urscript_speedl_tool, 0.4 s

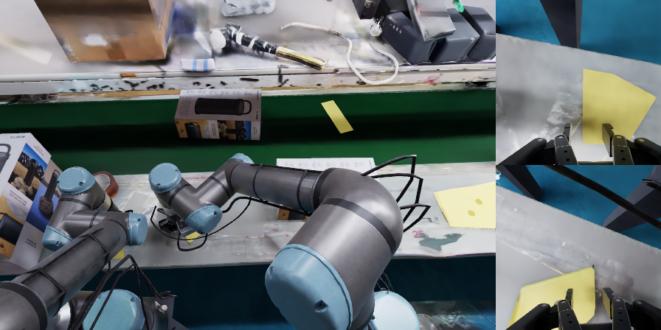R -197 925 379, 0 100 0, -90 0 -44, 44. L -418 938 377, 0 100 0, -97 0 -23, 44. Camera 972, 0 83 56, 100 0 0

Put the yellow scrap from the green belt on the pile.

speedl(in_tool([-0.003, -0.006, -0.010, 0.00, 0.00, 0.00]), a=5) # right
rq_move(128) # right
speedl(in_tool([0.000, 0.000, 0.000, 0.00, 0.00, 0.00]), a=5) # left
rq_move(126) # left
